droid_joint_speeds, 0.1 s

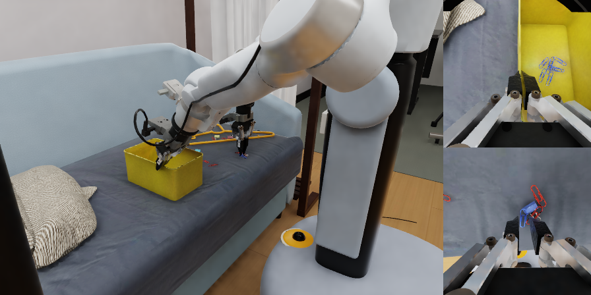R joints -11 68 -65 77 136 -14 64, 381 -38 20, 0 0 -100, -13 -99 0, 15. L joints 68 -44 -2 -99 -60 27 -27, 430 307 88, 59 -1 -81, -2 -100 0, 3. Camera -156 846 484, 53 -75 -40, -82 -58 0

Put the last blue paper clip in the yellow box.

[-0.02, 0.02, -0.01, -0.04, -0.02, 0.00, -0.02, 0.85, 0.00, 0.00, 0.00, 0.00, 0.00, 0.00, 0.00, 1.00]
